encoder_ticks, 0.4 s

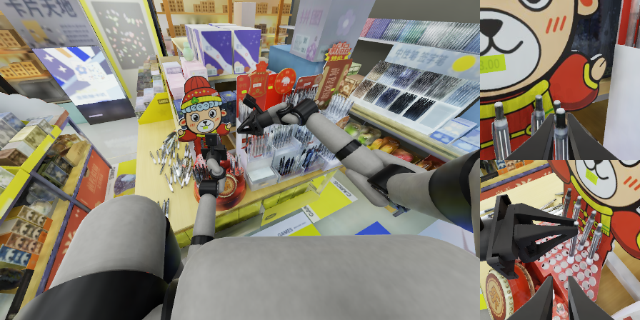R joints -34 25 -28 -102 16 36 -58, 579 46 332, 12 84 -53, 99 -15 -1, 11. L joints 21 1 -6 -118 -7 3 -2, 604 145 264, 99 -6 10, -6 -100 0, 10. Torso joints 709. Base. Camera 64 63 676, 71 -3 -71, -2 -100 2
1665,2336,1726,889,2226,2457,1390,11,2285,2057,1981,705,1973,2078,2022,10,709,0,0,2048

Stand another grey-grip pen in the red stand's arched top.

1665,2336,1726,889,2226,2457,1390,11,2285,2055,1983,725,1973,2051,2022,0,709,0,0,2048
